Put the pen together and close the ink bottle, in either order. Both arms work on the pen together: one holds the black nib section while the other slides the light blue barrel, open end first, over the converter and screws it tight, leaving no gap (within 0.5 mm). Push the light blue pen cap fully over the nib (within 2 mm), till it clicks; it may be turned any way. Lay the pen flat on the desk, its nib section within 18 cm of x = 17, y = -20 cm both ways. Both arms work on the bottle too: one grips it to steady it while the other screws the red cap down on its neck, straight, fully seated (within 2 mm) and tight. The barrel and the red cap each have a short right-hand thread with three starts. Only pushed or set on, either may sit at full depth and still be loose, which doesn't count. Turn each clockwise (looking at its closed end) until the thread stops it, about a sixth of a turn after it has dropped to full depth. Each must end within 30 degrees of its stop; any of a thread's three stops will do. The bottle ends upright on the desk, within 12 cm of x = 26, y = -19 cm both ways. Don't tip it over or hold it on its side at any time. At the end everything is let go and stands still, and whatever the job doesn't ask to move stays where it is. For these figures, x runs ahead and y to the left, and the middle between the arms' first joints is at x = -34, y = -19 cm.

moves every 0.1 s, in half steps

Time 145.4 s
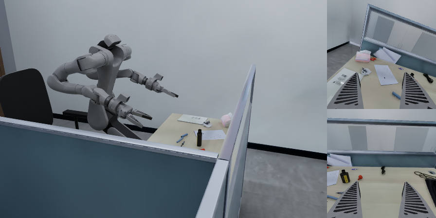C519 R478650633587536466464497407119e335610711 L525651756588535467477469408119e367611800

R520518503499496503460 L512514485505512496460
R541534506498490505460 L523530470511522494460
R570554511496484508460 L540544445516536490466e586572590
R590566514495480508483 L552552432519546487490e618580606
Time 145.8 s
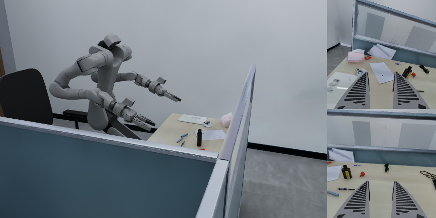C519 R487660635587540472472495404061e341621703 L530659750582535454459478411068e378620809

R602566516495476508491 L556550420518552485495
R603564513495474508500 L555544418516550486500
R605562513495474510500 L558536421516548486500
R605560513495474510500 L558532421517550487500
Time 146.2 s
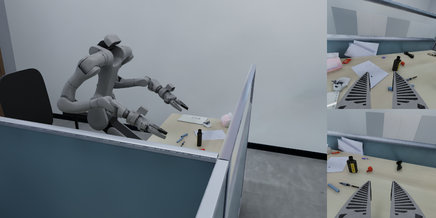C519 R507675639588546487490492401057e356640685 L539670733563535431429490430065e407632824

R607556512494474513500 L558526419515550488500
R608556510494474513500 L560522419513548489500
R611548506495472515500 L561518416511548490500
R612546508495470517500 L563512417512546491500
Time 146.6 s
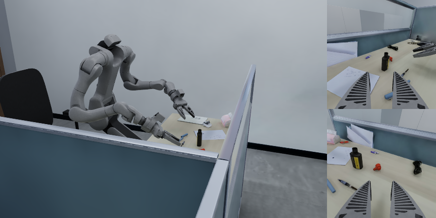C519 R527688643583556503511490401057e379649666 L547678715537539416409498459065e441635827

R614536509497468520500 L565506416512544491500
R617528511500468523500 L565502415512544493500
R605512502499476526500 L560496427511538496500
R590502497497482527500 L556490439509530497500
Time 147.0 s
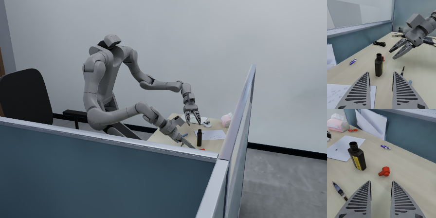C519 R546698648568571520533494406057e408647649 L554682698510546412401499489065e472631818

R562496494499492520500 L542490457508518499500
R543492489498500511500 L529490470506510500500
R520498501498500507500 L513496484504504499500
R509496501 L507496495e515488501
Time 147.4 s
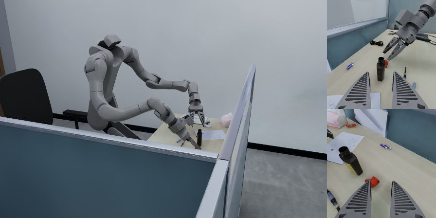C519 R553697648561576520535496407057e423642645 L558682692504550413400500496065e483627812

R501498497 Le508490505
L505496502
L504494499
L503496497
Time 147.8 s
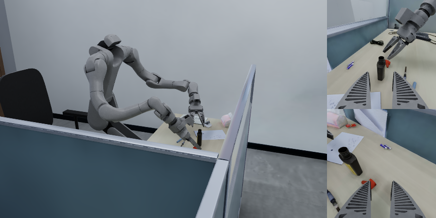C519 R553697648561576520535496407057e423642645 L559682693504550414400500496065e484626812

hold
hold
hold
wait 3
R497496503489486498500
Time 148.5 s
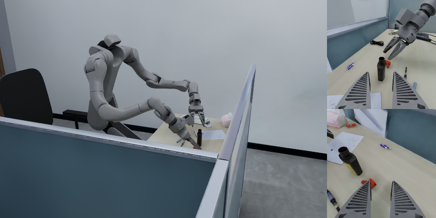C519 R553698648561577520537495407057e423641644 L559682692504550413400500496065e484626812

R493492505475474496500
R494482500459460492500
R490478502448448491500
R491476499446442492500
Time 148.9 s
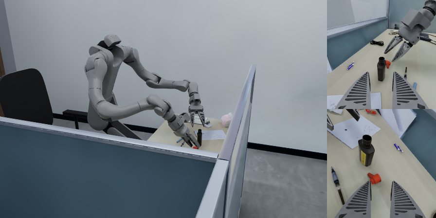C519 R549697651557580515563469429057e419637633 L559682692504550413400500496065e484626812

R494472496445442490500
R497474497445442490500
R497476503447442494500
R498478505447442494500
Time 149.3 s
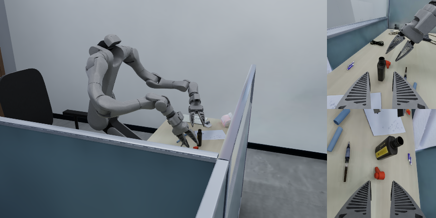C519 R547696652556583507582447478057e419628623 L559682692504550413400500496065e484626812

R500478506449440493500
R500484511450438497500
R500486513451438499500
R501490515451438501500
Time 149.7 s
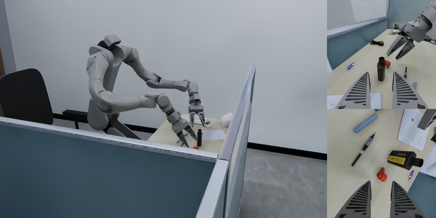C519 R545695654555584501578448535057e421621617 L559682692504550413400500496065e484626812

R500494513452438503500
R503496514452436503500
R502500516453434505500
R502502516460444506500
